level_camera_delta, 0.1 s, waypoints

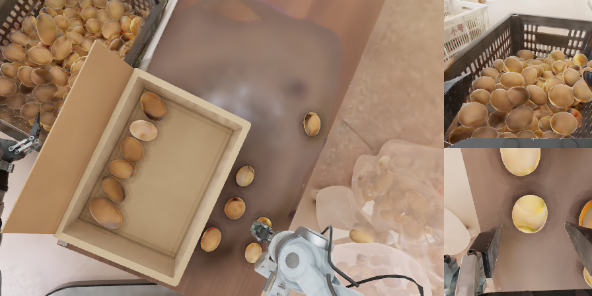R 228 935 -192, 0 100 2, -89 -1 46, 64. L -362 898 106, 16 27 95, 99 0 -17, 101. Camera 1000, 12 99 2, 99 -12 0

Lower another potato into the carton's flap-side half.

R501503500500500500501
